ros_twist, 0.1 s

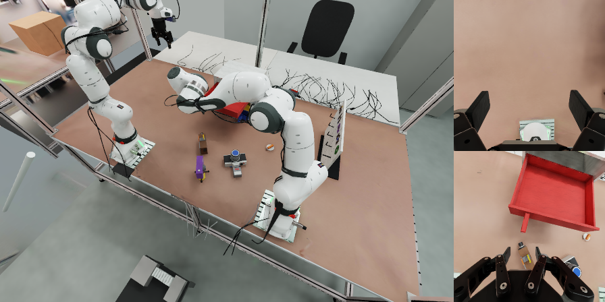R 263 129 262, 35 -4 -93, 14 -98 9, 63. L 535 521 452, -4 0 -100, -8 -100 0, 88. Camera -466 -403 1069, 53 25 -81, 43 -90 0

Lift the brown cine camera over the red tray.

right_twist: {linear: {x: -0.085, y: -0.050, z: -0.111}, angular: {x: -0.09, y: 0.25, z: 0.27}}
right_gripper: {position: 0.070}
left_twist: {linear: {x: 0.000, y: 0.000, z: 0.000}, angular: {x: 0.00, y: 0.00, z: 0.00}}
left_gripper: {position: 0.088}
